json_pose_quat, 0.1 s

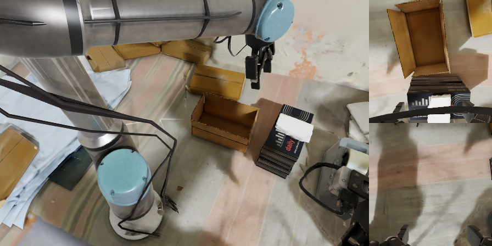R 199 -94 205, -1 14 -99, 98 17 2, 88. L 448 237 265, 5 -26 -97, 98 19 0, 87. Camera -117 -1 702, 49 47 -73, 69 -72 0
{"right": {"position": [0.199, -0.094, 0.205], "rotation": [0.048, -0.640, -0.765, -0.053], "gripper": 0.088}, "left": {"position": [0.448, 0.237, 0.265], "rotation": [0.101, 0.629, 0.766, -0.085], "gripper": 0.087}}

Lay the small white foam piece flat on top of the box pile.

{"done": true}
